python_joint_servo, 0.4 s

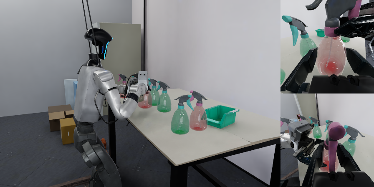R joints -28 -31 6 -39 43 47 14, 288 -8 172, 59 80 -11, 80 -60 0, 30. L joints -19 19 -5 -28 -16 33 -36, 289 4 124, 54 -84 -7, -84 -54 1, 67. Camera -276 -1116 409, 42 88 -22, 90 -43 0
right.servo_j([-0.487, -0.542, 0.112, -0.688, 0.744, 0.815, 0.251])
right.gripper.move(0.030)
left.servo_j([-0.325, 0.328, -0.087, -0.484, -0.286, 0.570, -0.635])
left.gripper.move(0.067)

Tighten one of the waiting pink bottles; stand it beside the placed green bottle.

right.servo_j([-0.484, -0.540, 0.113, -0.689, 0.740, 0.799, 0.260])
right.gripper.move(0.000)
left.servo_j([-0.321, 0.329, -0.092, -0.480, -0.283, 0.578, -0.634])
left.gripper.move(0.033)
